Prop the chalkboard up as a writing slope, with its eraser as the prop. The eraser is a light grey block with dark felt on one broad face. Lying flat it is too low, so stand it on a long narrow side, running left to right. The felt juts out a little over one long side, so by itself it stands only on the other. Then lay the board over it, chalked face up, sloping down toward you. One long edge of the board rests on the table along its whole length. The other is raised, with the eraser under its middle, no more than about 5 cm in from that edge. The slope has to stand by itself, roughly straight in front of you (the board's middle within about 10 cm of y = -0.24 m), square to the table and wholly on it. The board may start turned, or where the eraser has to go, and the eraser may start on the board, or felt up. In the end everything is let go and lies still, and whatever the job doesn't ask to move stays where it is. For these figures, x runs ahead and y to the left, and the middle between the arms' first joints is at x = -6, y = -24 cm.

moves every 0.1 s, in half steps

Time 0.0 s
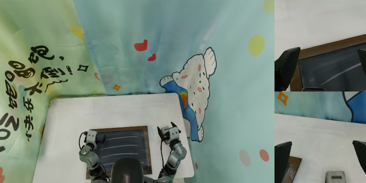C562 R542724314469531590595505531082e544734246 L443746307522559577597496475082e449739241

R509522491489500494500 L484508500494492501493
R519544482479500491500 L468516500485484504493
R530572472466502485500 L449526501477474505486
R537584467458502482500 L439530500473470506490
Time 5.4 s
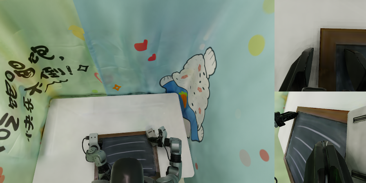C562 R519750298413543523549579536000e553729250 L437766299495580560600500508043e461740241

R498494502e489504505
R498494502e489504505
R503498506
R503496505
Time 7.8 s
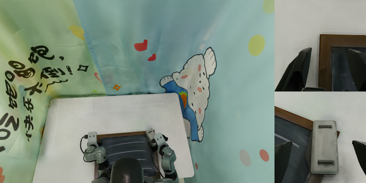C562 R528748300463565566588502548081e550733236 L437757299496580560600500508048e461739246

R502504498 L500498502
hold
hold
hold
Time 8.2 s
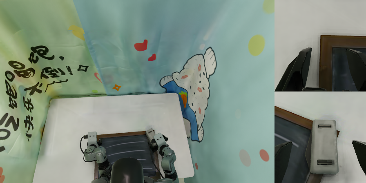C562 R528748300463566566588501548081e550733235 L437757299495580560600500508048e461739246

hold
R502526502498504498500
R505550505499510496500
R503560505498508498500
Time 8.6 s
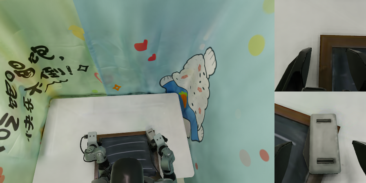C562 R529754300466567566590501545081e548734232 L437757299495580560600500508048e461739246

R501556506
R499542506
R497530504
R496514501
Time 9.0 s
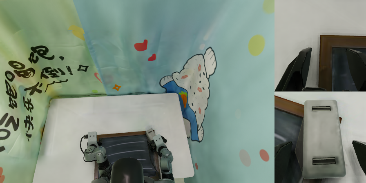C562 R530762300468567567590500543081e545734229 L437757299495580560600500508048e461739246

R496508501
R496502499502498500460
R496500499500498502460
R496498499500500502460
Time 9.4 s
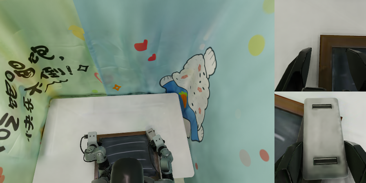C562 R530762300468567567590499544053e545734228 L437757299495580560600500508048e461739246

R496500499500500502460
R496500499500500502460
R496498499500500502460
hold
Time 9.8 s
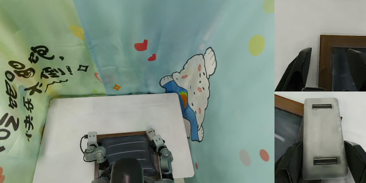C562 R530762301468567567590499543053e545734228 L437757299495580560600500508048e461739246

R496500499
hold
hold
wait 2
R498482500 L514494502502518502500
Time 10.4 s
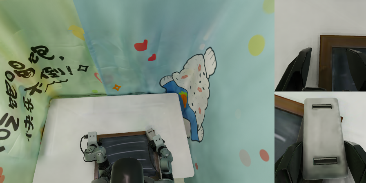C562 R529762300468567567590500543053e545734229 L437757299495580560600501507048e460739246

R500464500 L528488504503534505500
R492450499494496511490 L547478511505556507500
R486448498487494520490 L567474513506568503500e411486486
R480466497479494533490 L581476511504574501500
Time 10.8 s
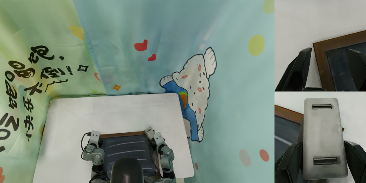C562 R527754301460566563588509547053e547734235 L443753301509578562597508476048e448738243

R475486494474494541490 L581476509504576501500
R473500494472494545490 L572474508505576507500
R472500496472492545490 L567472509505576507500
R470498498472492545490 L566472507505574507505
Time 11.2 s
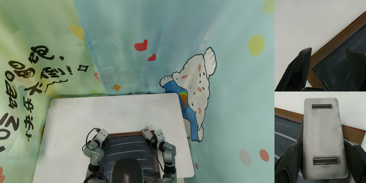C562 R521752300440562550579539547053e547734241 L455748303532577555576513437049e441735245

R470496500472492545490 L566472507505574507505
R470496500474492545490 L564476505503574506500
R470494498473490547490 L562474505503574506500
R470494500473490547490 L560476502503574506500
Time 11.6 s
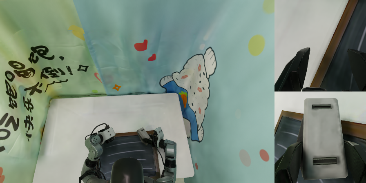C562 R515752300422550537562566542053e546733247 L465742305549578539540520411053e436729251

R469490502475490547490 L560476502503574506500
R469490502476490545490 L560476502503574506500
R469490502476490545490 L558476502503572508500
R467490502475490547490 L556476502503572508500
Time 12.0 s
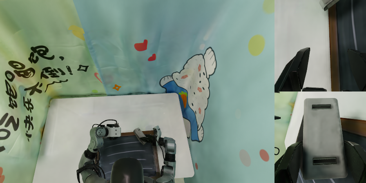C562 R509751300409532525539586533053e546732251 L476737307556581518496525403053e435721261

R467490502475490547490 L554476501501572506500
R472490500478492539490e509486525 L554476501501572506505
R478490501483494532490e511486522 L554476501501572506505
R488490502491496521490 L552492501501572506500
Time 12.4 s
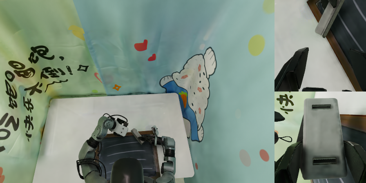C562 R504750300403515518519596522053e546730255 L486733308553584496452526416057e438710272

R493490505496498512490 L552508503499570506500
R499492504 L542520502499558504500
R499490504 L532522504500546502500
R501490506 L516512504500524498500
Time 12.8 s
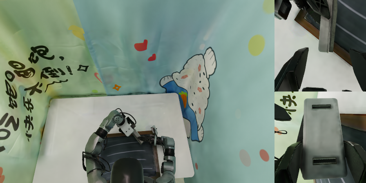C562 R504750300402513517516596521053e547730256 L493737309544587479425522438057e447703279

R501490504e512494502 L507498505501508494500
R501492504e512494502 L503488505501500492500
R500496502 L505484505501498492500
L505484505499498492500
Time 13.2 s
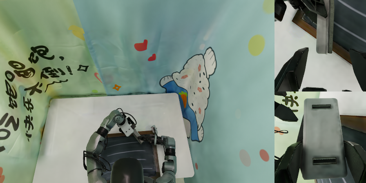C562 R504749300402511517515597522053e548729256 L493738309543587478423522440057e448702279

L505484505499498492500
L505484505501498494500
L506488503
L504492503
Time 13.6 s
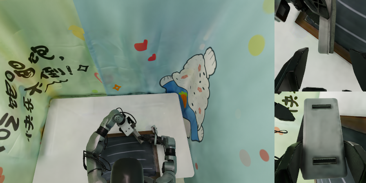C562 R504749300402511517515596522053e548729256 L493737309545586478424524439057e448702279

L502496502
hold
hold
hold
L513522494
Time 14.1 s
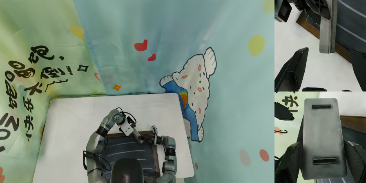C562 R504749300402511517515596522053e548729256 L494737309546586478425525439057e449702279

L524542489
L526558485500500502494
L522562485501500504494
L516548488501500504494e506504501
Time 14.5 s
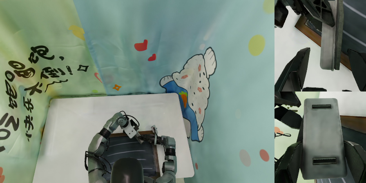C562 R504749300402511517515596522053e548729256 L499744307547585478425526439052e450706279

L511536491e504496503
L505522493497502504460
Re510496499 L503514494498502502460
Re510496499 L498506498500500502465
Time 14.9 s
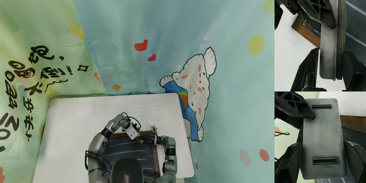C562 R504749300402512517516596522053e548729256 L500748306546586478425526440027e451705279

L496504497500500502473
L496504497500500502473
L498504498500500502473
L498504498
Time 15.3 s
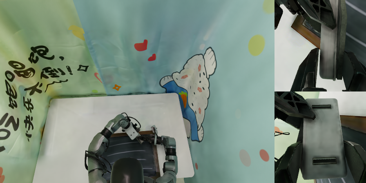C562 R504749300402512517515596522053e549728256 L500748306546586478425525439027e451705279

L498504500
R500498502500500500523 L498504500
R500498502500500500523
R500498500502500500518
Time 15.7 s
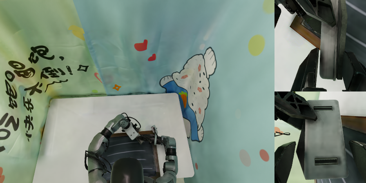C562 R504749300402511517515596522073e549728256 L500748306546586478424525439027e450705279

hold
hold
hold
hold
R531496494
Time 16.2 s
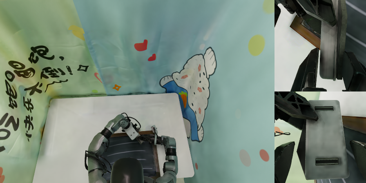C562 R504749300402511517515596522074e550728256 L500748306546586478424525439027e451705279

R562492490
R578494489502506486500
R576498488506510475500
R553500497511516461500
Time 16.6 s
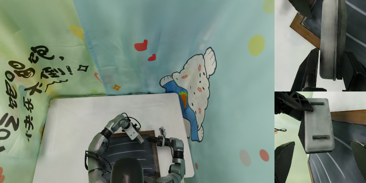C562 R518749298405522522527593524074e556726252 L500748306546586478424525439027e450705279

R533504509517520450500
R519506511518522446500 L491500505494488499490e490486501
R521508511518524442500e489516474 L483500510490478501490e484486500
R525512511516526440500e483518479 L474502515484464500490
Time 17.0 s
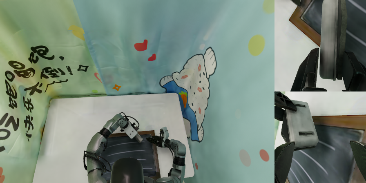C562 R522751300421549537559576527074e556729246 L497749308547586480430522432027e449704279

R523510509516524444500 L473500517482456500490
R521512509516524444494 L469500520482452500490
R523514505516524442494 L469500520480450499490
R518510504516522444489 L471498522480450499490
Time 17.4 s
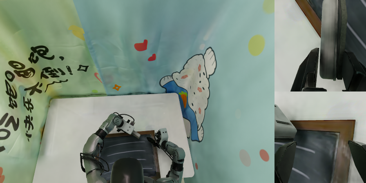C562 R526753302449567554586546522067e552731244 L491749311550585485452513413027e444704277

R518510504516522444492 L469498522480450499490
R516512504514522443489 L469498522482450500490
R518514504514522443492 L467500522482450500490
R516510502513518451492 L466500524480450499490
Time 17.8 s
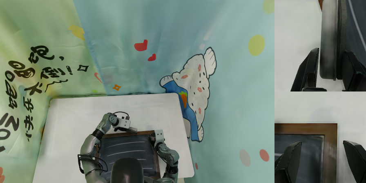C562 R528755303480573565598515514054e548733242 L485750315553584491480502402027e442703276

R518510502510516457495 L466500524480450499490
R512506502506510475500 L469500522484456500490
R506506501502506488500e517494494 L473498517488464498490
R504504499e521494495 L484498510492478499490
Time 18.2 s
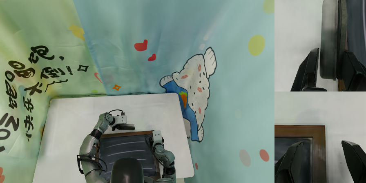C562 R531755304496572569600498508051e547734241 L480750318554584496503493400027e441703276

R495506495 L493496505496490497490
R493506495 L500496502
R497506495 L502496502
R502506498
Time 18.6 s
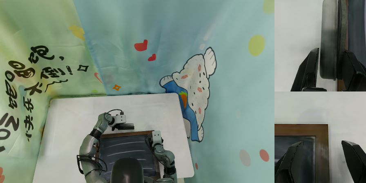C562 R530755304494573569600500508051e548734241 L479750318554584497506492400027e441703276

R502504498
hold
hold
hold
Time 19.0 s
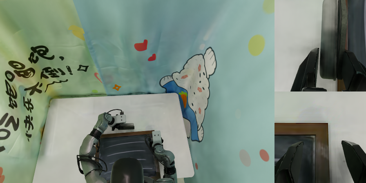C562 R530756304495573568600500508051e548734241 L479750318555583497506492401027e441703276

hold
L497512504
L495524505
L495532503
L494532501
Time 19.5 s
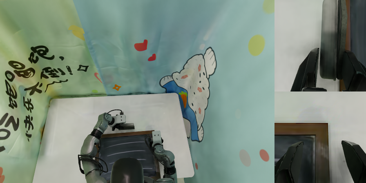C562 R530756304495573568600499508051e548734240 L480753319557582497507492401027e442704276

L494528499
L494526499
L496518497
L494512497
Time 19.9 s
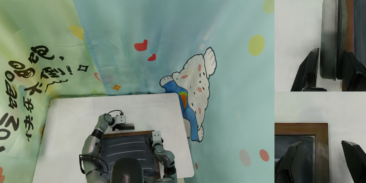C562 R530756304495573568600499508051e548734240 L480756319557582497507492401027e443706276

L494508497499500506520
L495508495499502506520
L495510495499502506514
L496508497
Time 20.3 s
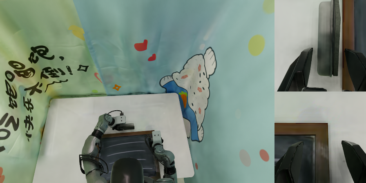C562 R530756304495573568600499508051e548734240 L479756319556583497507492401045e443706276

L496506497
L498504498
hold
L486480500
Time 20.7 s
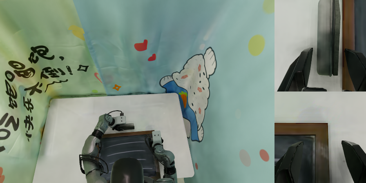C562 R530756304495573568600499508051e548734240 L479757319555584497507492401045e442705276

L472460500
L454442496500488498500
L449434491503478496500
L455456478505458491500
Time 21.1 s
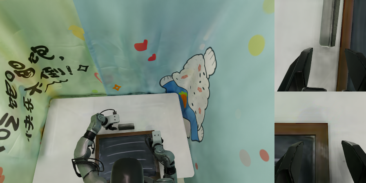C562 R530756304495573568600499508051e548734240 L468748318553585504518494402045e433701271

L464488467507442491500
L469504461510434489500
L471500464512432489500
L468496467514430490500
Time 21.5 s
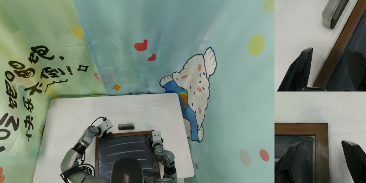C562 R530756304495573568600499508051e548734240 L458752311547583530556498417045e421702257

L466494469514430490500e467514421
L464492471516430490500e475512422
L457486478517428492500
L454480483521428495500
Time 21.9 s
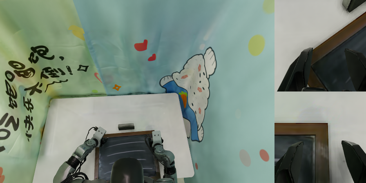C562 R530756304495573568600499508051e548734240 L449755303530581551587500450045e416703243

L456486482519428493500
L454490480519426493500
L450490479519426493500
L458490484517438494500
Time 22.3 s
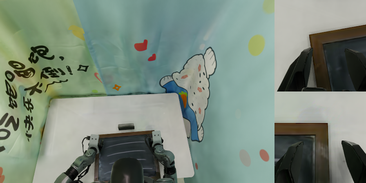C562 R530756304495573568600499508051e548734240 L440757297505576565600501492045e415703232

L463490489515450496500e508530459
L478492495508472497500e508524475
L488494496504488501500
L492494501
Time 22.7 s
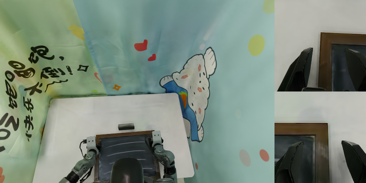C562 R530756304495573568600499508051e548734240 L437755296495572569600498509045e416706228

L496500497
L499500496
L497500495
L498500498
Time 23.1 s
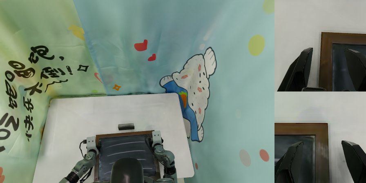C562 R530756304495573568600499508051e548734240 L437755296494572569600499509045e416706227

hold
hold
hold
hold
R502518500500502500493 L502520498
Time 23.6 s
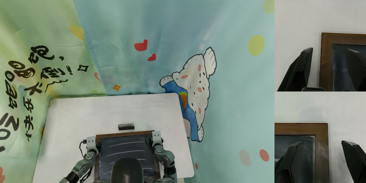C562 R530756304495573568600499508049e548734240 L437755296494572569600499509045e416707227

R502534498500504500493 L502538500500502500500
R502546500 L502550498
R497544504 L499552496
R497534504 L501542496
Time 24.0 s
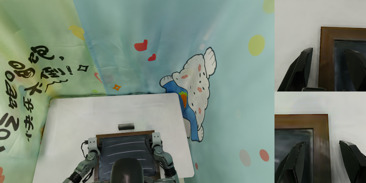C562 R531764303496573568600499506045e551733236 L437763296495572569600499509045e418712227

R497524504 L498530498
R499516504 L500520498
R502514502 L502516498
R503514496498500498460 L502510498500502500460
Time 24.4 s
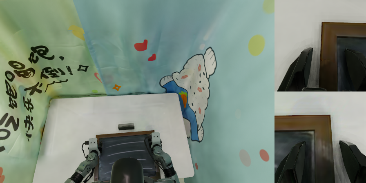C562 R530765304495571570600501506037e551733235 L437766296494571570600500508037e419714227

R505514495496500497460 L502508498498502500460
R507514493495500495471 L501508496498500500470
R503514490494498497476 L505508495496502497476
R503514490494500497476 L505508495496502497476
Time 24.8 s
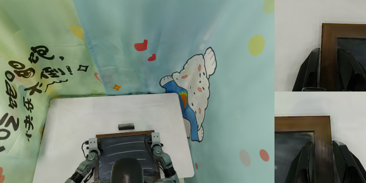C562 R530765305496571571600500506025e551732235 L437766297494571570600500509025e419714227

R503514490494500497476 L505508495496502497476
R505514491494500497490 L505508495
R503512490494500497490 L505508495
R503512490494500499490 L505508493
R503512490494500499490 L503506494
R503512490494500499490 L503506494
R503512490494500499490 L503506494
R503512490494500499490 L503506494
R503512490 L503506494
R503512490 L503506494
R503512490 L503506494
R503512490 L503506494
R503510492 L503506494
R503510492 L503506494
R503512490 L503506494
R505498491500500498490 L505492495504500501490
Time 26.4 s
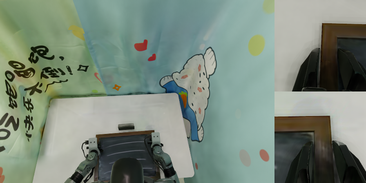C562 R530765305496570571600500506025e551732235 L437766297494571570600500508025e419714227

R505484491506500499490 L505478497508500501490
R505462493514500500490 L506458499518502500490
R502446498522500501490 L503440506526502502490
R503430508530502502490 L503424519534502503490
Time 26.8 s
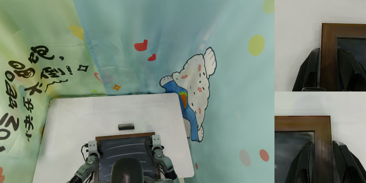C562 R530762301495568573600500507025e553732231 L437763293494568573600500508025e419711223

R504424515534504503490 L505418525536502503490
R504426515532504502490 L504418527536502503490
R504426517532504502490 L504420527536502503490
R504434531530502502490 L504428543532502502490
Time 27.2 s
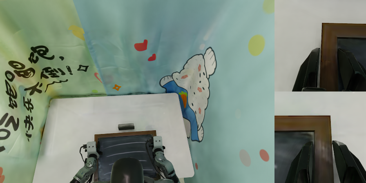C562 R531753302496557582600500506025e554731228 L438753295494557582600500507025e418709221

R504440545528504502490 L502436557530502502490
R502456561518502502490 L501452567520500501490e501524535
R499476564508502501490 L497472566508500499490
R499494552496502501490 L499490554496500497490
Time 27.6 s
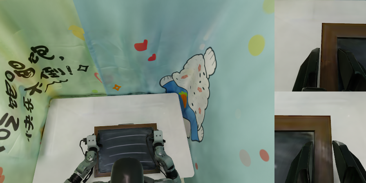C562 R531746313496549587600499505025e553732235 L438747307494549587600501506025e418712226

R500502540490502501490 L498500542490500499490
R503500523492502501490 L499498524494500497490
R503498510 L500494512
R501494504 L501490506
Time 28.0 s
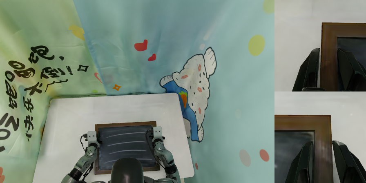C562 R531748315496554584600499505025e552732241 L438749310495554584600501505025e418713231

R501488506506502501490 L501484508506498499490
R501486508506502501490 L501482508506498499490
R501486508506502501490 L501482510506498499490
R501486508506502501490 L501482510506498499490
